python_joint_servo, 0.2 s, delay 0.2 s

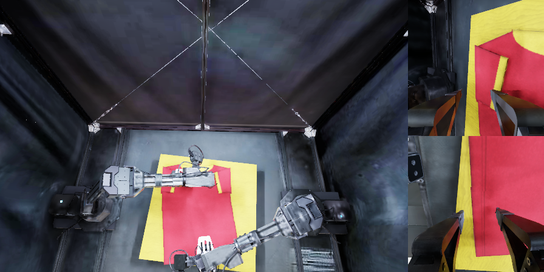R joints 24 27 -17 -1 79 19, -196 -27 118, 1 -1 -100, 100 10 1, 40. L joints 8 33 -17 18 116 -76, 106 125 144, 20 70 -69, 0 -71 -71, 40. Camera -170 5 1137, 44 -1 -90, 2 -100 2
right.servo_j([0.414, 0.476, -0.293, -0.016, 1.379, 0.327])
right.gripper.move(0.040)
left.servo_j([0.144, 0.579, -0.302, 0.320, 2.026, -1.328])
left.gripper.move(0.040)

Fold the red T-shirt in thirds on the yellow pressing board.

right.servo_j([0.414, 0.462, -0.277, -0.006, 1.364, 0.320])
left.servo_j([0.119, 0.319, -0.203, 0.266, 1.888, -1.160])
